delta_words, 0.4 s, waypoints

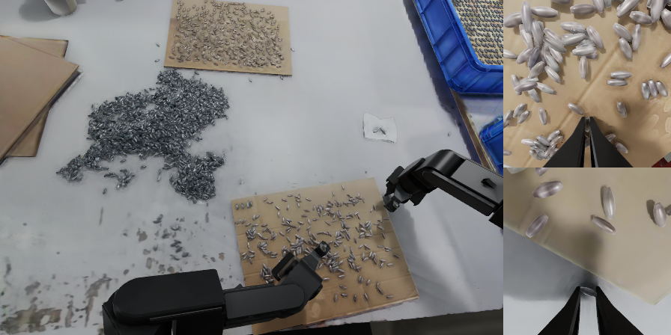R 499 807 280, -5 100 -3, -70 -2 72, 15. L 180 794 46, 9 99 8, 71 -1 -71, 4. Camera 820, 9 91 40, 100 -10 0

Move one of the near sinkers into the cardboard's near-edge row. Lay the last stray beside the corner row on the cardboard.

R right 2 down 2 near 2 tipright 1 close 7 L left 3 up 7 away 3 tipaway 0 close 4
